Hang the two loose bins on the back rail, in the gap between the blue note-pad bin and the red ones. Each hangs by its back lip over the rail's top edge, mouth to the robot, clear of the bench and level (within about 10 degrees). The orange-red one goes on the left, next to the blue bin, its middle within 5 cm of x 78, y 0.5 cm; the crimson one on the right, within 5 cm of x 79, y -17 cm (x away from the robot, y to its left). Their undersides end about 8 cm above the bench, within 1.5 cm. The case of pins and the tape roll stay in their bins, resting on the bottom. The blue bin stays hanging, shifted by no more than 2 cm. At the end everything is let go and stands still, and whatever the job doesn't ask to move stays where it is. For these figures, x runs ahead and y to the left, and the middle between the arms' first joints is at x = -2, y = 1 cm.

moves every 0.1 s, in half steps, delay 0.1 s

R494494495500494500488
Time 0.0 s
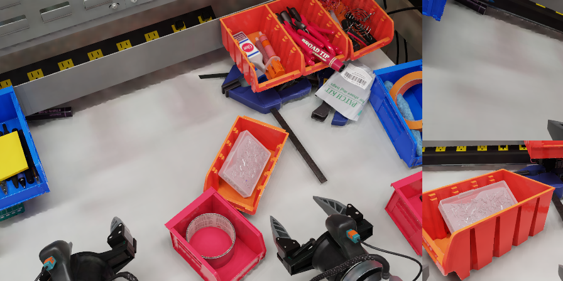C555 R535693346455533583588503547080e600704224 L456693335489549587586461532080e472701207

R489490490498488499488
R479478479499478497483
R472468471500470496489
R467468463500466496485
R469476464500470496490e559476547
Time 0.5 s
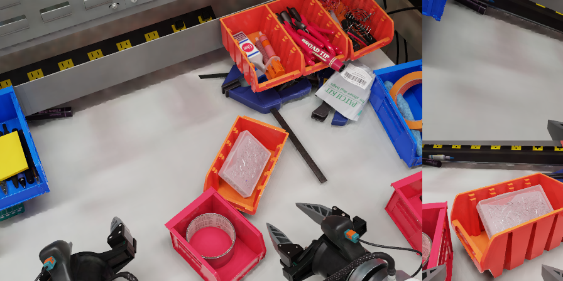C555 R529690341441536572578503562056e607703229 L456693335489549587586461532080e472701207

R477484475499478497494e551478537
R481492479499482497494
R481494479499484497495
R483496480499486497500
R486496484499488497500e534478521
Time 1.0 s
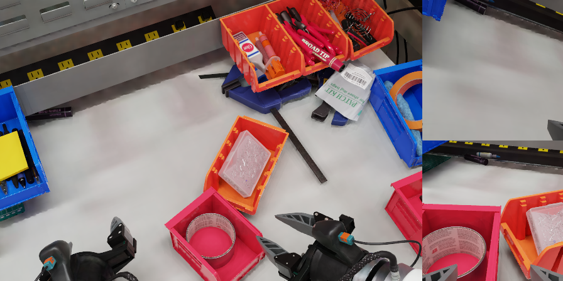C555 R522686333429538559564502577044e617698238 L456693335489549587586461532080e472701207

R488498488498490499500e537476520
R493502492501494498500
R493504492499494497500
R491502491498492499500
R489500490500492500500e531474518
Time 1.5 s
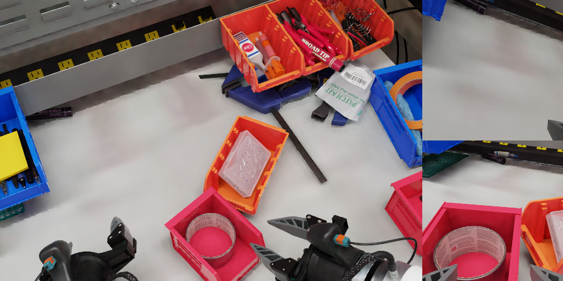C555 R520685330425539553558502581044e622694241 L456693335489549587586461532080e472701207

R493500492e536470518
R498506495
R498504495
hold
hold
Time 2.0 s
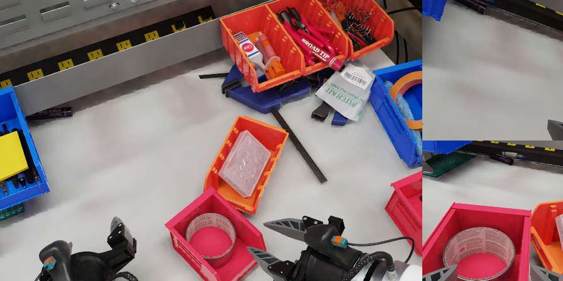C555 R519685330424539552557502582044e626691243 L456693335489549587586461532080e472701207

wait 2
R499504506498504499492
R497508514498508499492
R492514530500516500489e486510511
R491524540500524500493e477514511
R482532536499522502500
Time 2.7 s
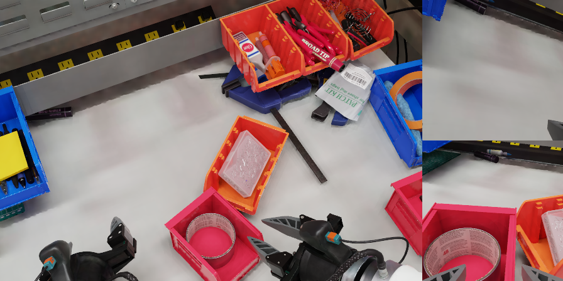C555 R519688336431539561567501574031e624693245 L456693335489549587586461532080e472701207

R476534530499516502500
R478534522497508501500e490502520
R479530519e505490525
R487524513501500498493
R491518509501500498493
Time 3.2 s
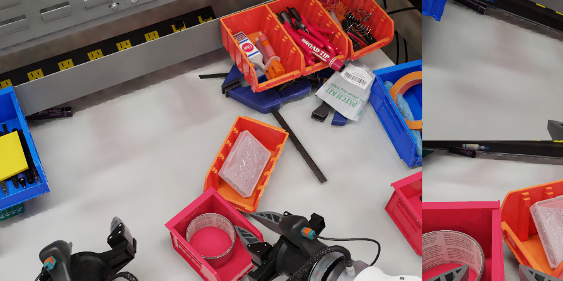C555 R515695341435539566572502569029e620695248 L456693335489549587586461532080e472701207

R496510504500500500472
R500504504500500500476e507494508
R501502503500500500489e507494508
hold
hold
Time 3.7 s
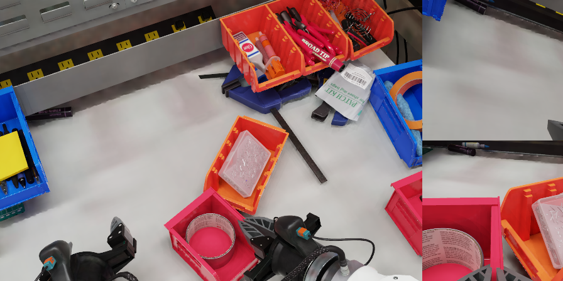C555 R514696342435539566572502570002e620694249 L456693335489549587586461532080e472701207

hold
R501482498
R500462496
R498440490
R495424487e493494532
R495446491e503490526
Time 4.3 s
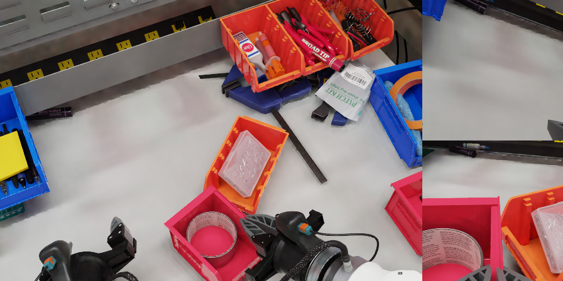C555 R514689340436540565572503569002e619694251 L456693335489549587586461532080e472701207

R498474499
R498494499
R498494499
R498494499
R498494499
R498496499
hold
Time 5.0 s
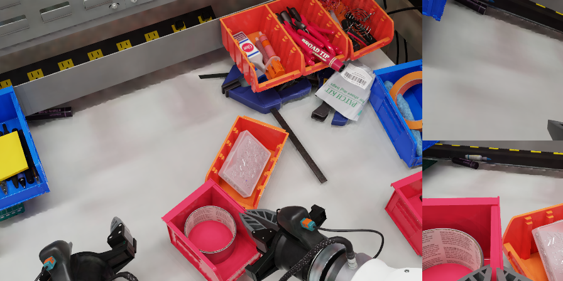C555 R514686340436539566572502569002e619693254 L456693335489549587586461532080e472701207

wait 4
R502490501 L508498502501504503495
R502480501 L516496504502506505495
R509460504e505486527 L531492504505514509490e449486481
R514448507500502500498e505482534 L545488509507520512493e429478476
R538446519503506499498 L552488508505524521490
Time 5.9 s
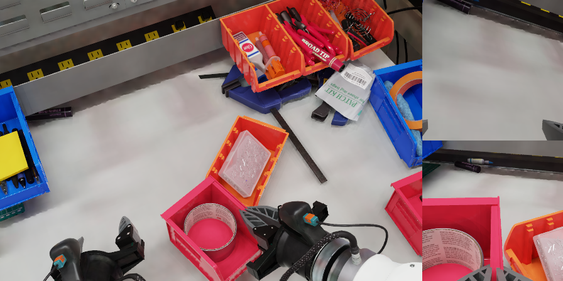C555 R515680340436540565572503569002e620691257 L462691337495545589591465523069e466699205

R550448525504508502498 L562486511507528521493
R538470519503506499498e530472511 L541488507507518512500e448474492
R544488520501506498498e548462502 L530492506505514512493e447470494
R560496523500508500498 L539490506505518516494
R563496527500510500498 L541488507505518513500
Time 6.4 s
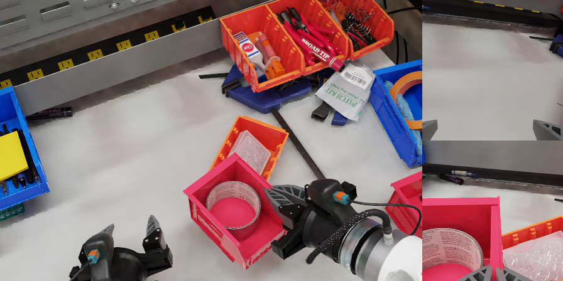C555 R526672345439538569576502565002e626685259 L474689339506540591597477504058e453693202

R563502527500512500498e549464477 L543488508505518513495
R567506527500512500498e556456472 L548488511506520514495e462468510
R567512527499510497498 L547492510506518514500e460466509
R567510527499510497498 L547496508506518514495
R572506531500514500498 L559494511506520514500
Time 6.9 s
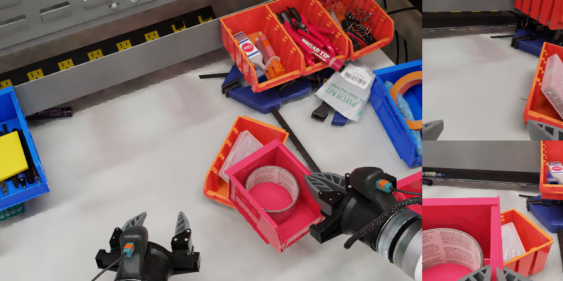C555 R541672350445538574581502559002e636679252 L486686341516537592598488487052e447687205

R566508528500512500498e535468470 L555496510505518513500
R565508526500512500498e537462471 L559496511506518514500
R568510525499512497498 L567498513507520512500
R564510525500510500498 L565500512505518512500
R540506518500506500498 L538498508503510508500e492484521
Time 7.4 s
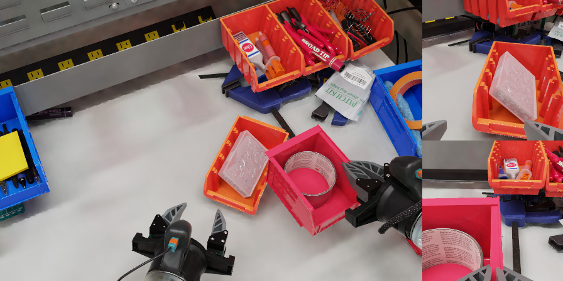C555 R554673356451538579585502552002e641675246 L500686343526535590596499473049e446684209

R535506515498506499498e517476488 L532496507504508506500e491484518
R534504512500506500498e519472489 L530498508504510506500
R538506514500508500498 L530500506504510506500
R530508511 L526498506504508506500
R524504510 L522498504502506505500
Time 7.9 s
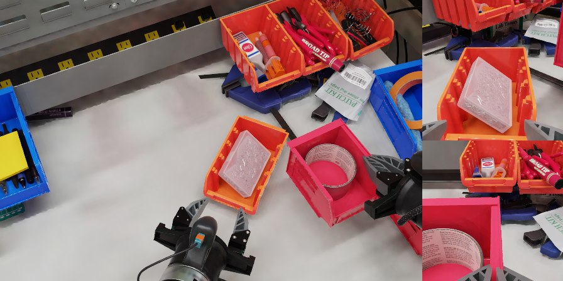C555 R563674359455537581588503548002e643672243 L509686345532534588593506464049e445681214

R521502508500504500498e509484495 L516498504
R519502507e511482496 L516498504501504503500
R517504506 L516500504501504503500
R517504506499504497498 L516500504503504504500
R516502508 L516500504503506504500
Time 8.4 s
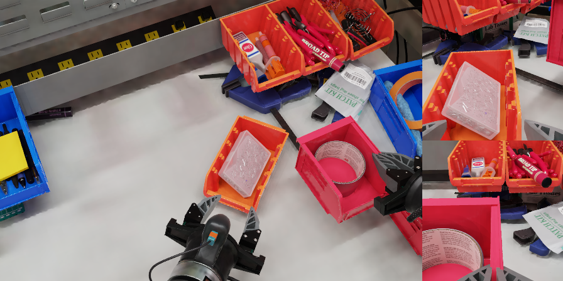C555 R566674361456537582589503546002e645670241 L512686345534534588592508462049e445681216

R509502504 L510500503
R505500503
R504502502
R504502502
R504502502
R504502502
hold
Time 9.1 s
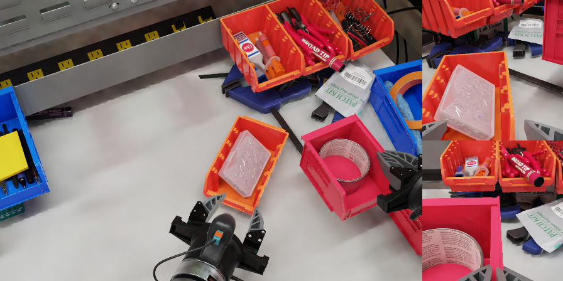C555 R568674361458538583589502545002e645670241 L513686346535534587591510460049e446680217

hold
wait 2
L507506508500500500489
L513510515500500500489
L526522533498500499488
L534530548500500500493
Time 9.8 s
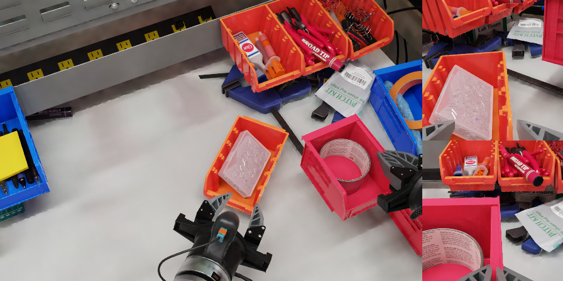C555 R568675362458538583589502545002e645670241 L515687348535534587591510460038e447680219

L527520531
L524522532
L529526546
L526524533
L521522530
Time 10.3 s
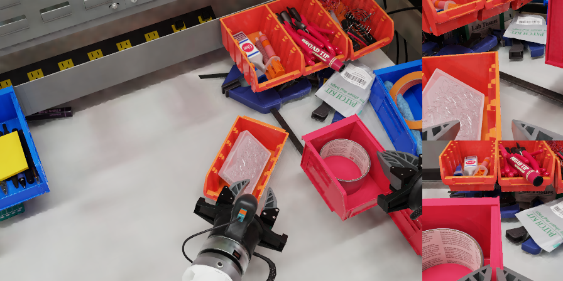C555 R568675362458538583589502545002e645670241 L523693358535533587591510460033e454681227

L519522538
L521526539
L516522535
L510516525498502499492
L507512517498502499492
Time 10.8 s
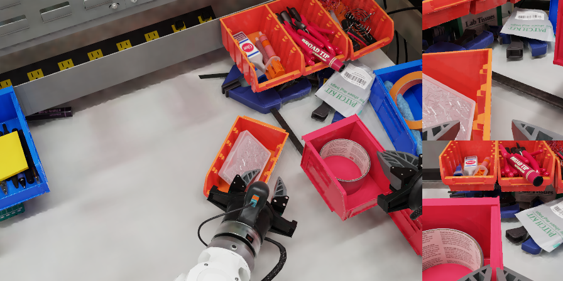C555 R568675362458538583589502545002e645670241 L528699367536534587591509459030e461680233

L500506509500500500471
L501502503500500500475
L500500500500500500487
hold
hold
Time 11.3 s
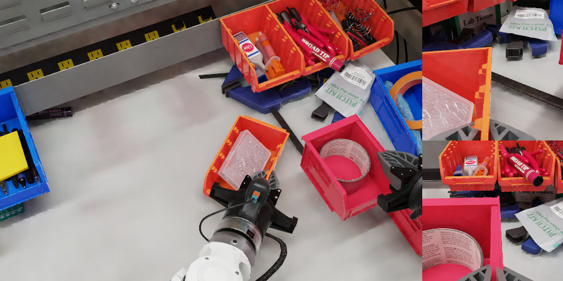C555 R568675362458538583589502545002e645670241 L528700368536534587591509459003e461679235

hold
L498482499
L496462498
L487440494
L477424493
L481446497
L490474502
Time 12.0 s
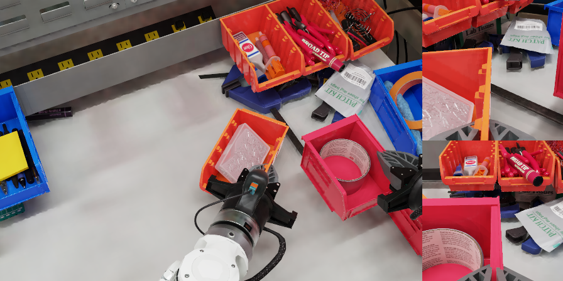C555 R568675362458538583589502545002e645670241 L526690366537535586590509458003e459677235

L497496501
L497496501
L497496501
L497496501
L497496501
L497496501
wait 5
L490498502500496500499
L480496504500490500499
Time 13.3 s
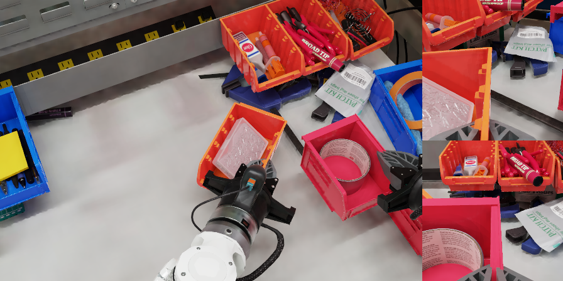C555 R568675362458538583589502545002e645669242 L524688367535534587591509459003e459677235

R488500501 L459494506500482500499
R476500504 L445494506500478500499
R454500508 L437490509500474500499
R439498510e505470554 L435488510498472499499
R447500507 L454490506499480497499
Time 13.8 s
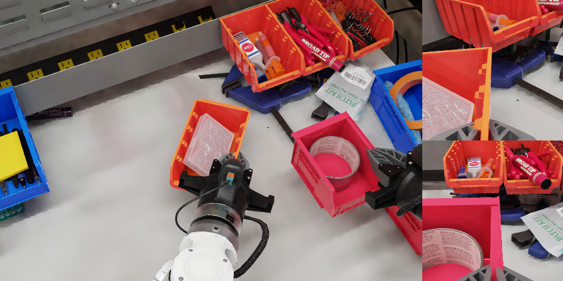C555 R561674363458537583590502544002e645666249 L509686369515534593597511480003e460679234

R445502508 L462490505501482498499
R436502513 L452492507500478500499
R430500510 L452492507500478500499
R434504516 L449492508499478497499
R434504521 L446494509499478497499
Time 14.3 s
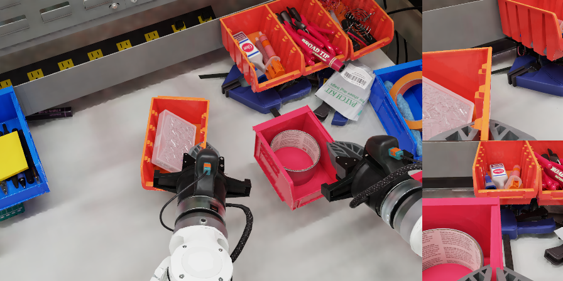C555 R545674366457537582589503545002e642657264 L496682371498534594599510499003e463680235

R443504525 L448494510500478500499
R429498532e425602552 L448494510500478500499
R421494534 L444492510498476499499
R439496537 L446492509500478500499e510488516
R443502539 L450488511500478500499e507484517
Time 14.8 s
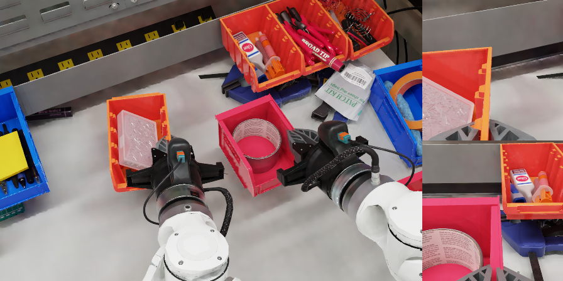C555 R530676374458538582589502545002e628666277 L481680373478534592598510520003e467680238

R446502547 L445488511499478502499
R447502548 L448488510500478500499
R446502547 L455488509500480500499
R446504547 L460490509500482500499
R448504541 L464490509502484501499
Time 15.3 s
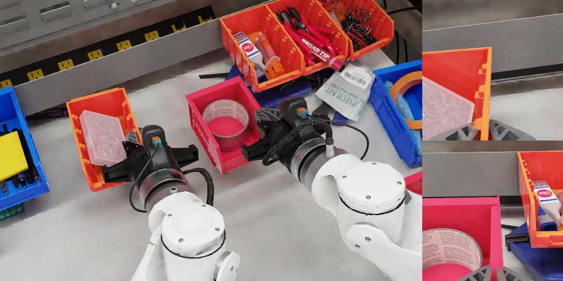C555 R519677384458538583590502545002e615672285 L469678375463535586593510536003e470677241

R467502526 L477494506502490501499
R474500521 L489496504500494500499
R473502522 L492496503
R471502522 L492496503500496500499
R476500517 L492498503
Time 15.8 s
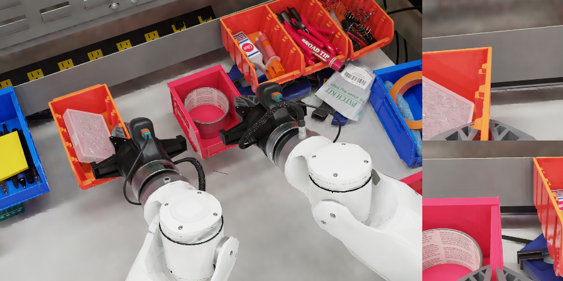C555 R511678392458538583590502545002e605672290 L463677376456534583590510543003e472675244

R480498513 L496498503
R484498510 L499498502502498501499
R485500508
R485498508
R483498507
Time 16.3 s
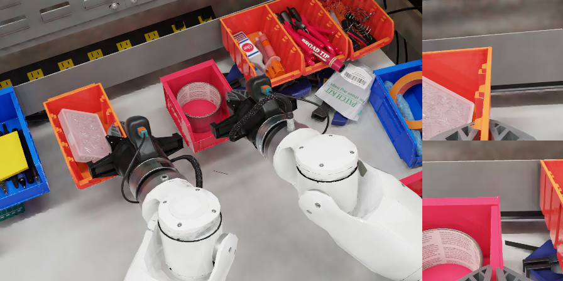C555 R508678395458538583590502544002e601672291 L462676376455534583589510545003e472675244

R482498509
R487498505
R493498501
R496498498
R495496497
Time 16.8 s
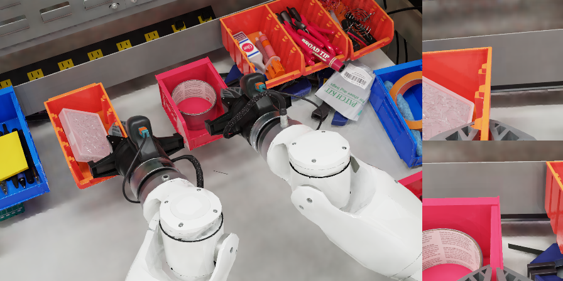C555 R506678396458538583590502545002e598671292 L462676376455534583589510545003e472674244

R495496497
R496498498
R496498498
R496498498
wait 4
R489482522496500500498 L490488520
R481464542490500497498 L481478538
R477454556491500496498 L475468546
R475458559491502496498 L475470546
